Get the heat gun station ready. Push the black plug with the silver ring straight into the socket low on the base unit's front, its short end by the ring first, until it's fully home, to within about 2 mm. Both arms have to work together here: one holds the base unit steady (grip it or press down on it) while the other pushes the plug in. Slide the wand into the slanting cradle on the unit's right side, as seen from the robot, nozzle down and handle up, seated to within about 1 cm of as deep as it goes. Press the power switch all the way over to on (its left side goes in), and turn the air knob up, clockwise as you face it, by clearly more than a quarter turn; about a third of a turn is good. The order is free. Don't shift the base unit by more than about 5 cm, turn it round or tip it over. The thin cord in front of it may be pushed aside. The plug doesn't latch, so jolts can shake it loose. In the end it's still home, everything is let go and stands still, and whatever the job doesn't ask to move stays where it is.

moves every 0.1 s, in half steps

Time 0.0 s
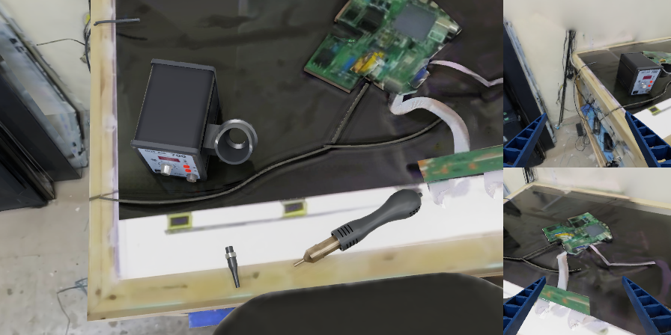C571 R603630316463559572589500546101e621624214 L399631268525527593596499474101e428640171

R481512497497490494500 L515508508498504500493
R462524491496480486500 L529516518496506503493
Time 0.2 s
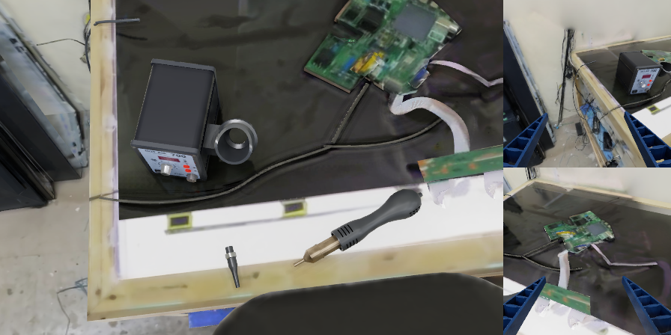C571 R600631316462561570587498550101e621624214 L401633269527528592596500472097e428640171

R438538487493466479500e521460495 L549524529496510503484e500486484
R423548483492458473500e530444500 L560530538494512503487e497480478
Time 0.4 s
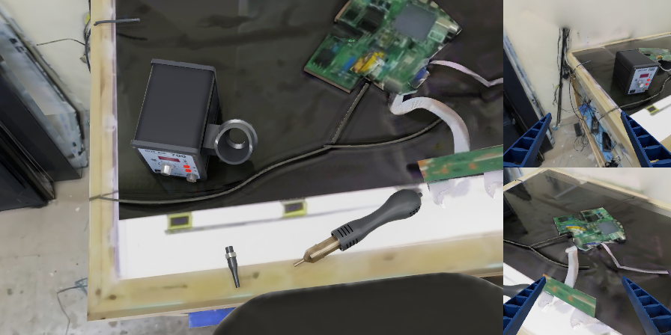C571 R594635315458565563579491561101e623620214 L406635273529529591595501469087e428639170

R420560477488456471500 L568538535490514501480
R418558479488456471500 L568536537492514503486
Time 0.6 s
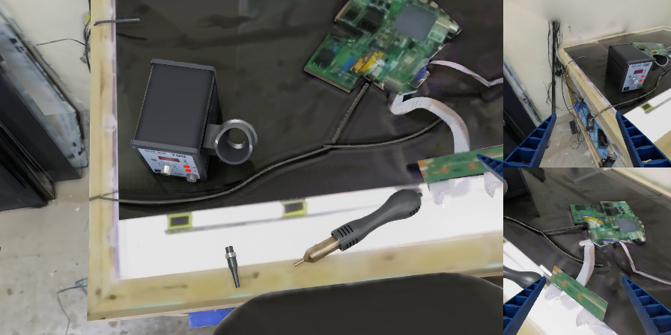C571 R585641313456572554567487573101e626615216 L412639276533533588594500465074e428639170

R421552483490454471500e527436545 L566536535494514503482
R421550481492454471500e528424553 L567536533494514503488e492498501
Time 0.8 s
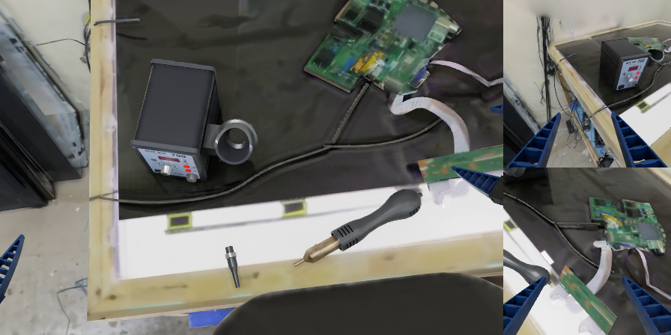C571 R577646311456578544553483583101e628609222 L419643280537535586592501460063e427639171

R430552474490456469500 L567536531494512503482e494496501
R434546473490454469500 L568540527492512503488
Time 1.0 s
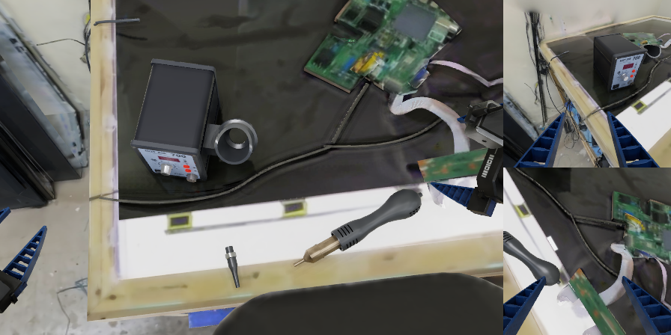C571 R570651308459584534537481591101e630602228 L426647283540538583590501457052e427639171

R439540472492454471495 L568538527494512501482
R445536469492454471495 L569536529496512503488
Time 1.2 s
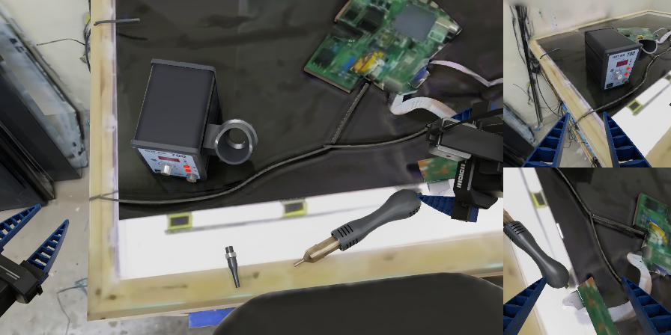C571 R564656305463589525519482596098e630595237 L432651286543540581588501453041e427641173

R455532466492454471492 L569536529496512503482
R463524467494454471495 L571536528496512501488
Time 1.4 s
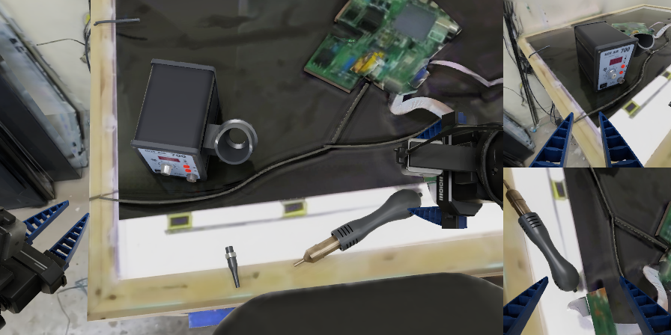C571 R560660301470594516502484599094e628592245 L439655289546542578586501449030e427643176

R467520464494454471491 L570538524496512501483
R462516463494454473493e463526578 L570538522496510501489
